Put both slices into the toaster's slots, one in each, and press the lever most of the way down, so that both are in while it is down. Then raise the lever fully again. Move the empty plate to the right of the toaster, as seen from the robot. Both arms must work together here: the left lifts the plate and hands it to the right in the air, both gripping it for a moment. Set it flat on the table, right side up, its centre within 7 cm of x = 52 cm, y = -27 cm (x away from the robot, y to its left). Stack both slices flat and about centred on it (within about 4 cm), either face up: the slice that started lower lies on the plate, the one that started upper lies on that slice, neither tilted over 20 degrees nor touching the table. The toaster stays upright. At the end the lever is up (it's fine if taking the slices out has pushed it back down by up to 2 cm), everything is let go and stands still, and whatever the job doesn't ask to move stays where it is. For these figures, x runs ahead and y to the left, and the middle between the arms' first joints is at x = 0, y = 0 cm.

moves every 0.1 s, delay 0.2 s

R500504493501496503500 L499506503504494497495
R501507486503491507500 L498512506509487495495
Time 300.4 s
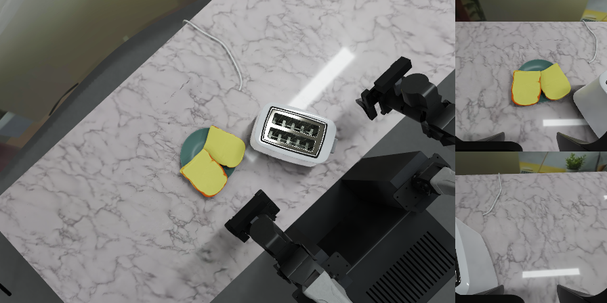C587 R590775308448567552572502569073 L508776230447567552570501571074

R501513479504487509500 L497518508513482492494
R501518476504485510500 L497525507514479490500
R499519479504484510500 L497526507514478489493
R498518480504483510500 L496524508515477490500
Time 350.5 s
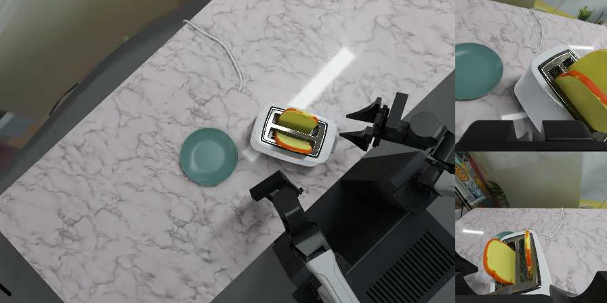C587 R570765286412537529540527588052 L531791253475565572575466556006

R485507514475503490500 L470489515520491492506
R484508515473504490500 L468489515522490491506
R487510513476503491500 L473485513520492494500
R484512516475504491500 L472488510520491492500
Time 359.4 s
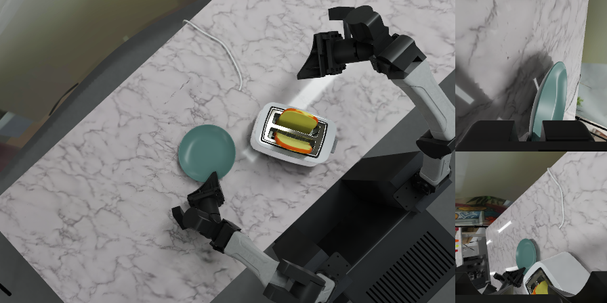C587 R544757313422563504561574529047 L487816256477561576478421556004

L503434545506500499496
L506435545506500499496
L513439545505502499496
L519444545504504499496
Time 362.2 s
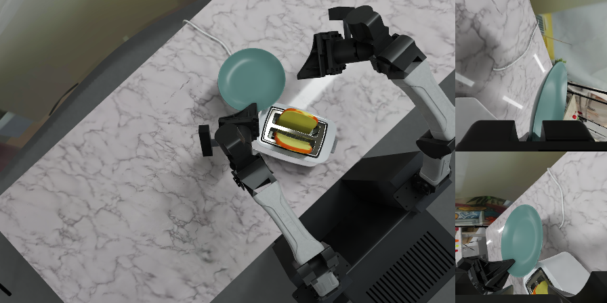C587 R544757313422563504561574529047 L515773299495561579493421561004

L499491505505502502496
L500493503503501501496
L500496501
hold
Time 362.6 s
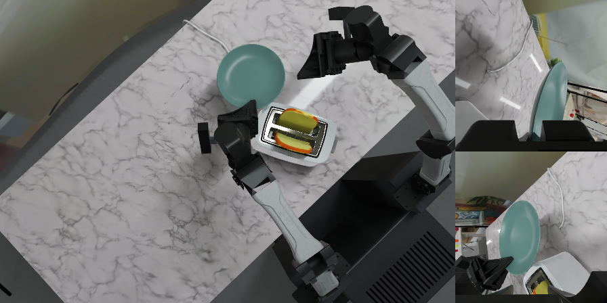C587 R544757313422563504561574529047 L514771301496558582495418557004

hold
hold
hold
hold
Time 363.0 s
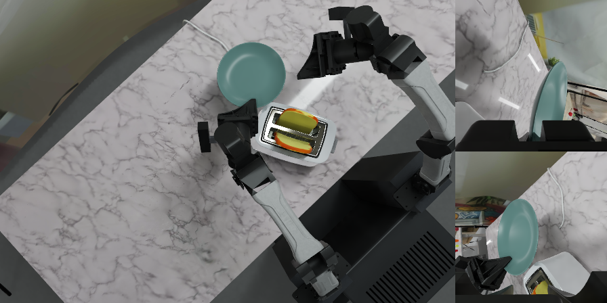C587 R544757313422563504561574529047 L514770301496557582496418557004

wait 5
R494505501494504501495
R489511503487509502495
R484517504481513503494
R480522506477515504500
R477522508478514504495
R476518508481513505500
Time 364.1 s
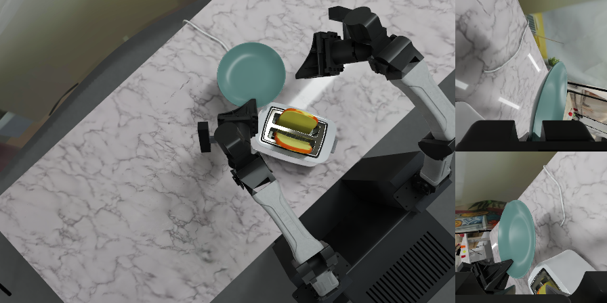C587 R541761313422563503562577513037 L514770301496557582496418557004

R475513507487509505500
R476516505491506503500
R478517503494503502500
R482520503495502500500
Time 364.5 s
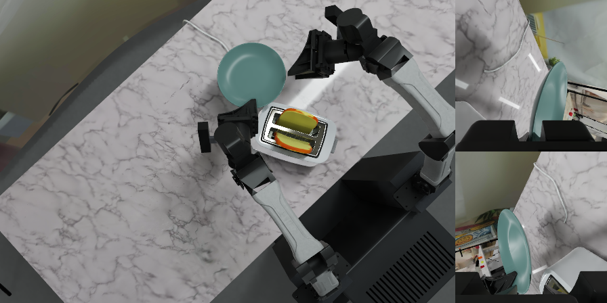C587 R537762315420560503559580496037 L514770301496557582496418557004

R485525505496501498500
R486529506496501497500
R485532506496501497500
R484531506496501497500
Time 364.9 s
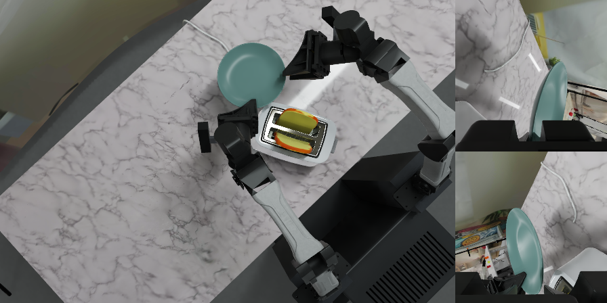C587 R534761314418557504557582495037 L514770301496557582496418557004

R483531506496501496500
R486531507496501496500
R488529507497501496484
R491526507497501496484 L502499500
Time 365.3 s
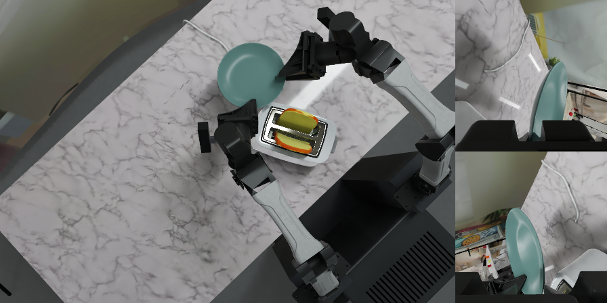C587 R531763314418557503557582494037 L514770301495558581496418558004

R491524506497501497495 L503499500
R491519505498501498506 L506501501
R491519505 L505500501
R493518504 L504500501
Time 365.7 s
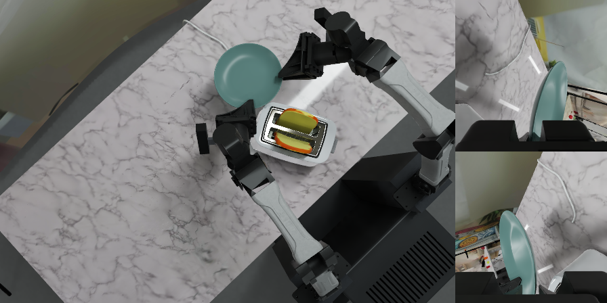C587 R531765314419558503558581493020 L513770301494557582495418557004

R495515503 L503499501
R498508503
R501503503500501499481
R501501502500501499481 L498500500
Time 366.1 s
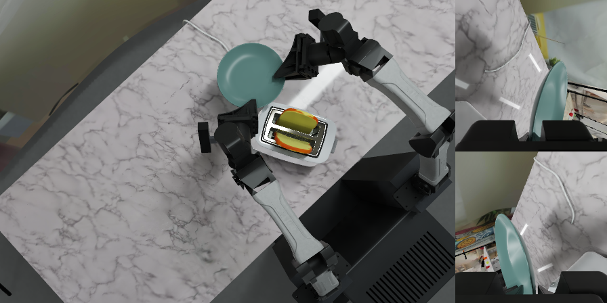C587 R528769315420559501559580492020 L514770301496557582495418557004

R501500501500500500492 L498500500
R501498501
R501498501
hold
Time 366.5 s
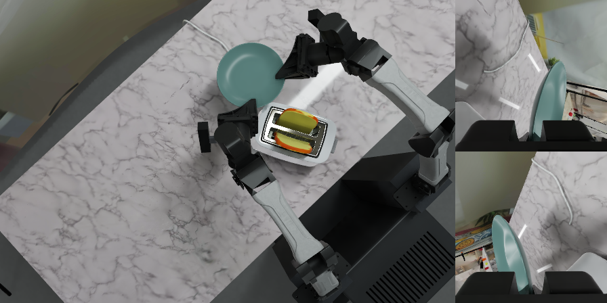C587 R529770315420560502560580492004 L514770301496557582496418557004

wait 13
L499501499500500500528
L500501499500500500528
L500501500500500500524
hold
hold
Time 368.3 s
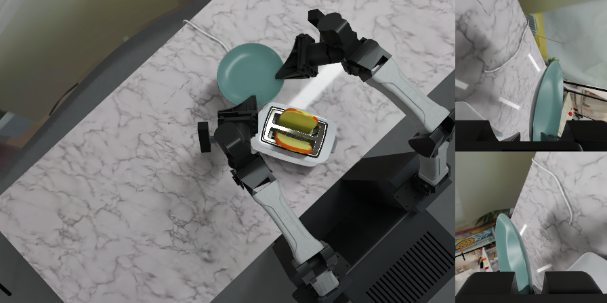C587 R529770315420560502560580492003 L514770301496557582496418557033

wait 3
L500494488
L500486476
R506504509500503501497 L499480463500499500500
R512510518499506501497 L495470454501497501500
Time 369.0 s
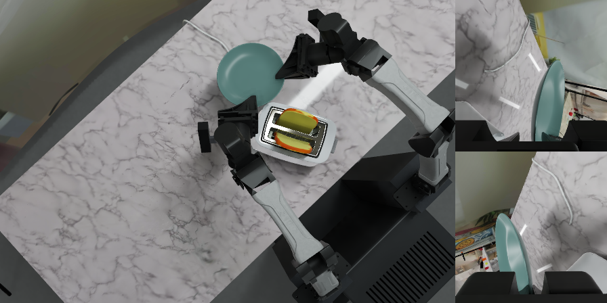C587 R529770315420560502560580492003 L515772300497558581495419558032

R513508520499507501497 L495471461502497502500
R520504526500509502497 L495477463501496502500
R523499528503510504497 L496486464500496501500
R523498525504509505497 L497494465499496500500
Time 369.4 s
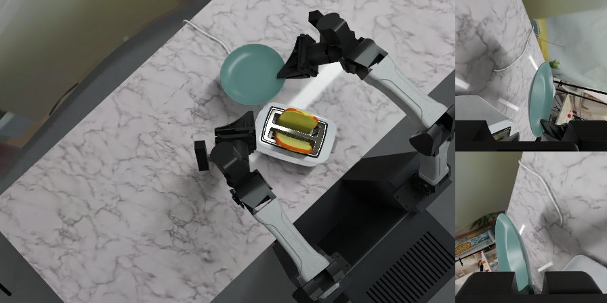C587 R532778319422563502562577485004 L511764288492556582493417556032

R527501522504509504497 L494493463499495500500
R528502522505508505497 L491490461500493501500
R530504520506508505497 L491488459500493501500
R520496516506506505497 L496489471501495501500
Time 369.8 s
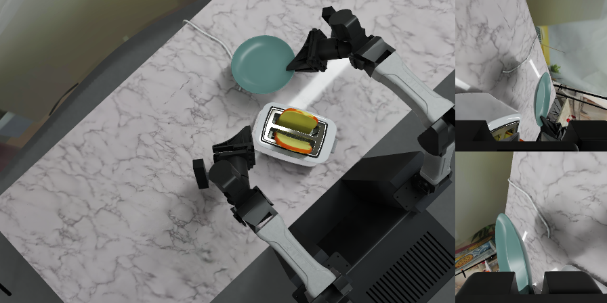C587 R540786326423563508560577478004 L509765278488558580489419557032

R520497515507506505497 L495490472501495501500
R521499514508506506497 L495493469501494501500
R528505513507507505497 L492495463500492501500
R523500513506507504497 L492492471501494502500
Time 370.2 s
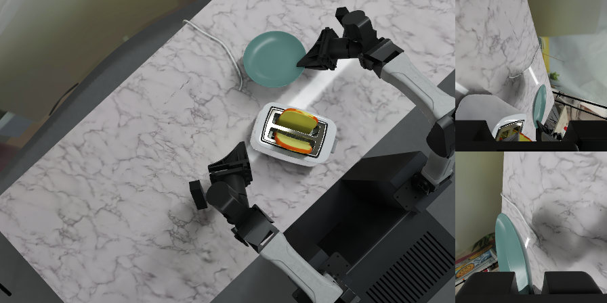C587 R547793329422562514558578475004 L507764268483558579485419556032

R523501516507507504497 L492489471502493503500
R523502514509507505497 L493491469502493503500
R528507513509507505497 L493494463501492502500
R522501513508506504497 L492492472501493502500
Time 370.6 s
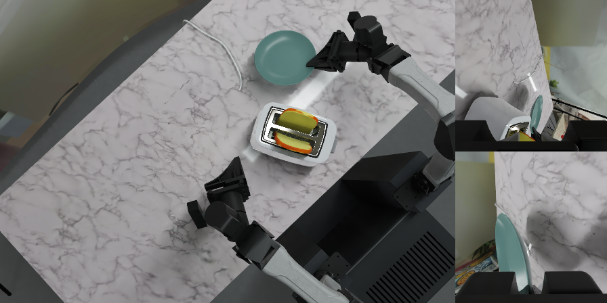C587 R556800331423561519555579472004 L504763258477558578480419555032

R522502515508506504497 L496491485502496502500
R522503515509506504497 L502494495
R528510513509507504497 L504497498
R522505511508505503497 L503496499
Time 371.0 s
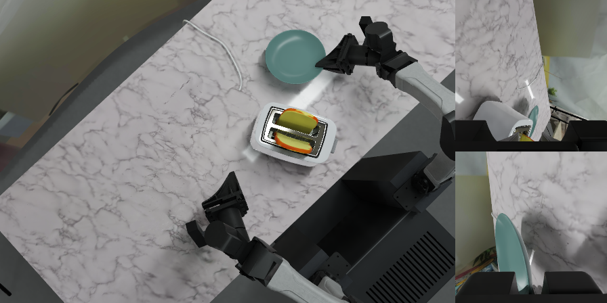C587 R564807334424559526552580471004 L501762251471557576477418553032

R523506512508505503497 L502493499
R522505514510505503497 L502493499
R525510513510505503497 L502494499
R528515512508505501497 L501496500
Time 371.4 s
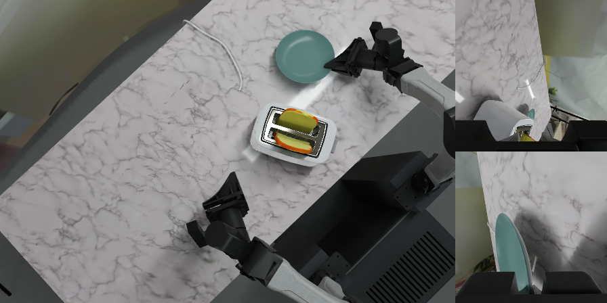C587 R572814335425558532549581469004 L502762251471557577477418553032

R524514512508504501497
R518513511508502501497
R512511508506501501497
R507514505504500500497
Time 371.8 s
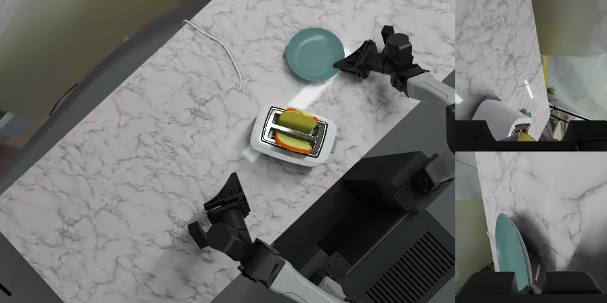C587 R580819338427555539546583469004 L502761251470556577478417552032

R503515503
R502512502
R502513502
R502513502
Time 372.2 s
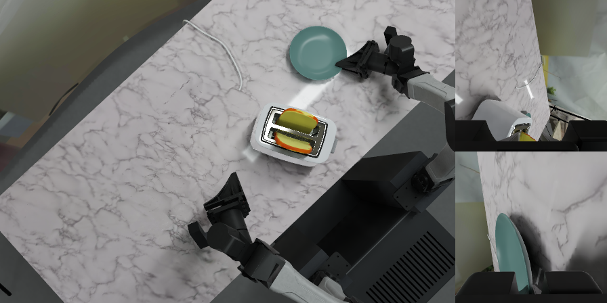C587 R581823339426554541546584471004 L502761251470556577478417552032

R502513502
R502514501
R503515500
R503517500
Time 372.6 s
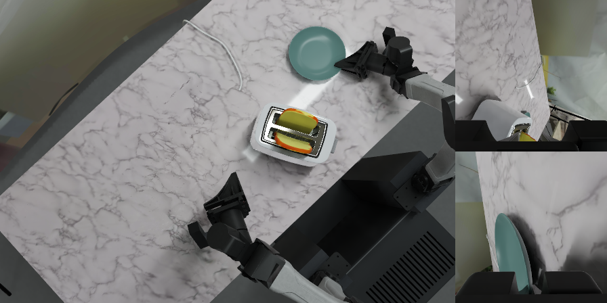C587 R581824339426553541545585472003 L502761251470556577478417552032

R504516499
R504515499
R505514498497500497497
R505514498497501497497
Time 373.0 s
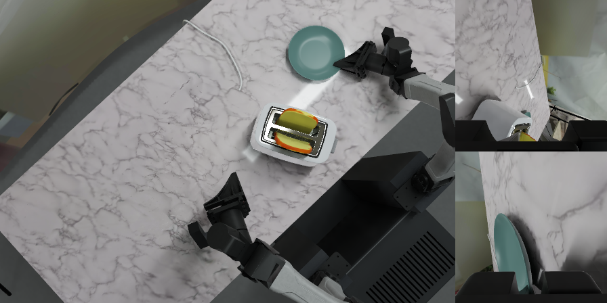C587 R580825340425551542544586475003 L502761251470556577478417552032

R505514497497501497497
R505514497497501497497
R505513497497501497497
R505511498497501498497
R504511497497501498497
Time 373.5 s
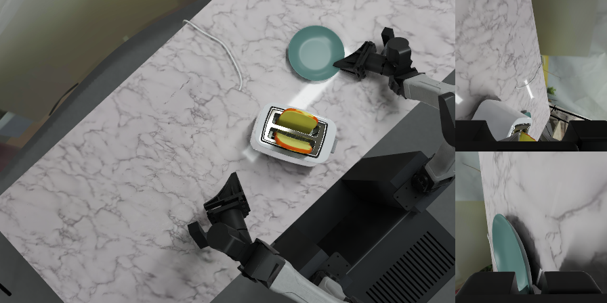C587 R580826340425551542544586475003 L502761251470556577478417552032

R504510498497501498497
R504509498497501497497
R503508498497501497497
R503508498497501497497
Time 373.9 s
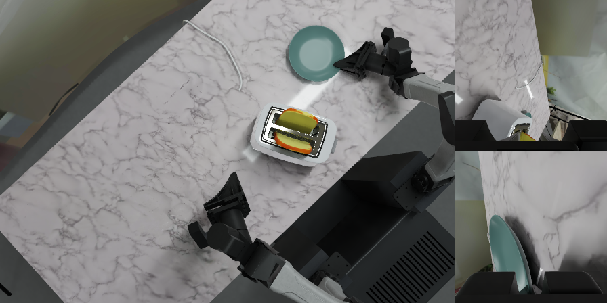C587 R581826340424551541544586476003 L502761251470556577478417552032

R503508497497501498497
R503508497497501498497
R503507497497501498497
R503507497497501498497
R502507497497501498497
R503507497497501498497
R503507497497501498497
R502507497497501498497
R502507497497501498497
R502507497497501498497
R502506498498501498497
R502506498
R502506498
R502506498
R502506498
R502506498
R502506498
R502506498
R502506498
R502506498
R501503498500501502514
R501500499502501505512
R500497499503501509526
R500497499504500510515
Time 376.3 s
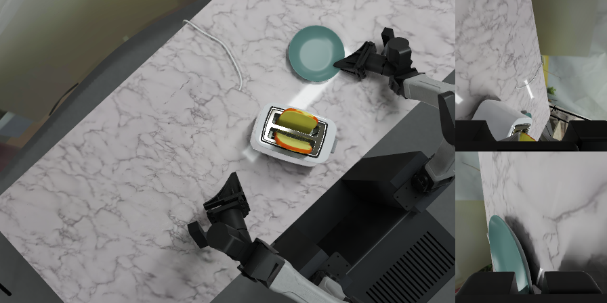C587 R580826340424549542543587476014 L502761251470556577478417552032

R509496493503500508512
R519500488500500504500
R528496482
R532491479
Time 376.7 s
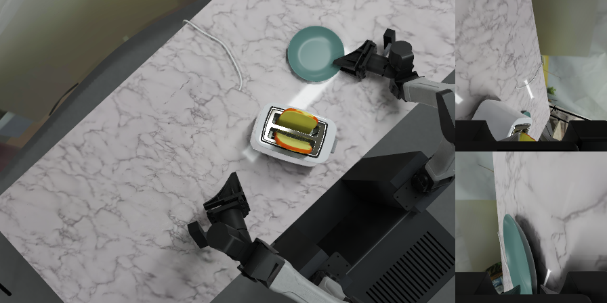C587 R582824339420540545535592480027 L502761251470556577478417552032

R524485476504496497500
R513478475510492495500
R500500500500500500500
R500500500500500500500
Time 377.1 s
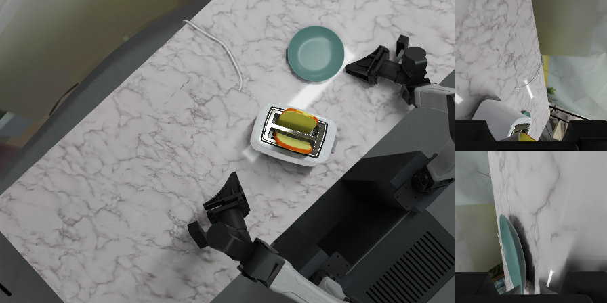C587 R590824336421542545535591476027 L502761251470556577478417552032

R495499509500500503500
R496498509
R496499509504502499500
R496499509504502499500
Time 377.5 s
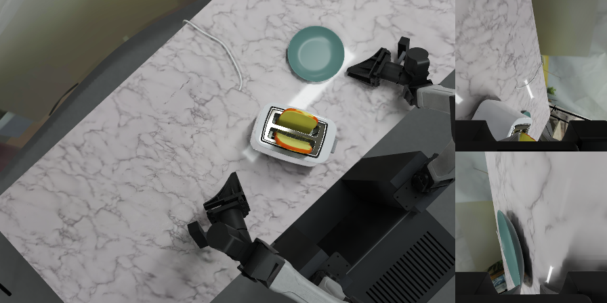C587 R591824334420543543535590474027 L502761251470556577478417552032

R496499509504502499500
R496499509504502499500
R496499509504502499500
R496499509504502499500
R496499509504502499500
R496499509504502499500
R496499509504501499500
R496494509504501499500
R496489509504501499500
R495481506504502499500
R494474504505502499500
R492466498512497497500
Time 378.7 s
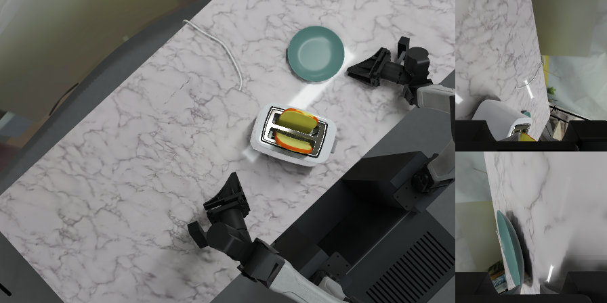C587 R591824334421544542535590472027 L502761251470556577478417552032

R489459492519491496500
R484451486526486495505
R479442484532482496500
R476435484535480497500
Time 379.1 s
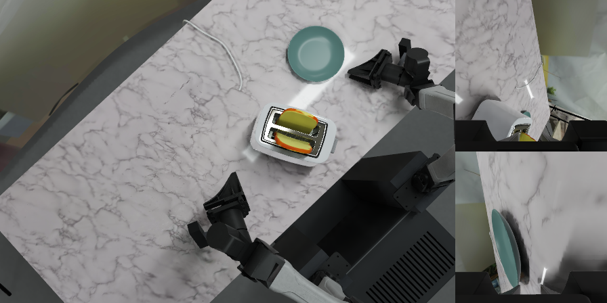C587 R592824330425552541544585473030 L502761251470556577478417552032

R476432485537480498500
R476432483537480498500
R476434481537480498500
R476435479536480499505
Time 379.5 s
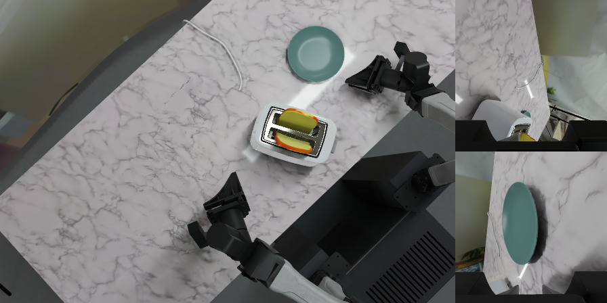C587 R588814322423551538555583499032 L502761251470556577478417552032

R477435478536480499505
R477435478535481499505
R477433479535481499500
R476429480536481500500
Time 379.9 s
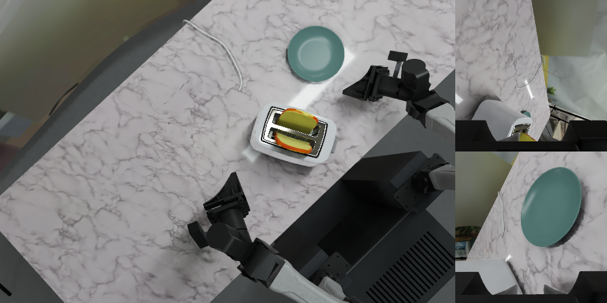C587 R584806312421552534561575527036 L502761251470556577478417552032

R475425482536481502500
R478432492531485505505
R479433491530485506505
R478433488530485505500
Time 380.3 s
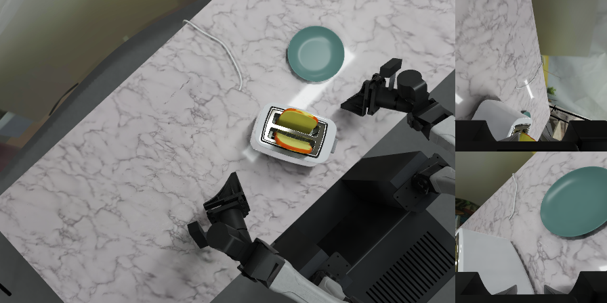C587 R581798302421553529560561552039 L502761251470556577478417552032

R476428481532482504500
R476429487529485508500
R477427488529485509500
R478430486529485508500
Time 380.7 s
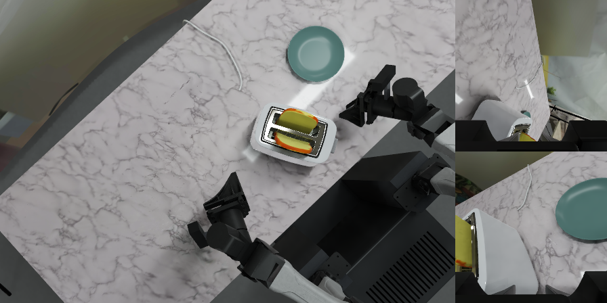C587 R578792295421556526556546569041 L502761251470556577478417552032

R475427479531483507500
R476430484526485511505
R478428485526486511505
R478429484527486510500
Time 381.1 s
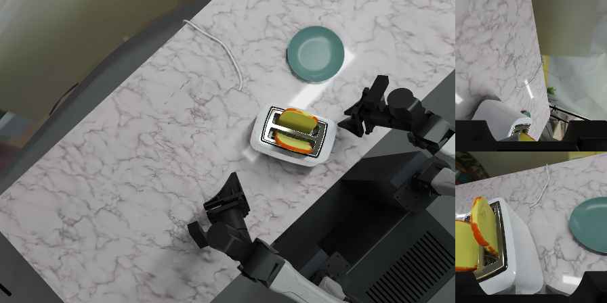C587 R575786288422558523547530583042 L502761251470556577478417552032

R478434486523488511500
R479439491518490515500
R485447500512495517500
R486450503510497518500
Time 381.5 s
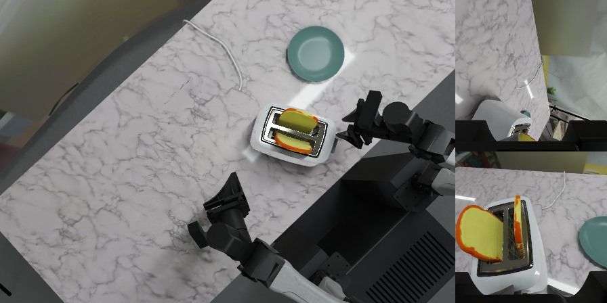C587 R573781284423560522538515591046 L502761251470556577478417552032

R484448502509497519500
R482447502509497520500
R482449503509497519500
R483457503508498517500
